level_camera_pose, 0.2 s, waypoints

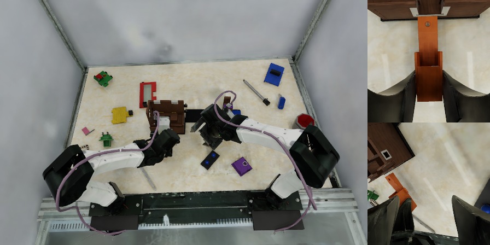R 30 870 449, -30 84 46, 65 53 -54, 75. L -119 913 423, 5 71 70, 100 -1 -6, 32. Camera 963, -3 86 51, 100 4 0
R508717362470584546565553446075 L470728356505571570600499494032

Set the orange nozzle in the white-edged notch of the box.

R508717362470584545565553446075 L471729356505572569600500494000
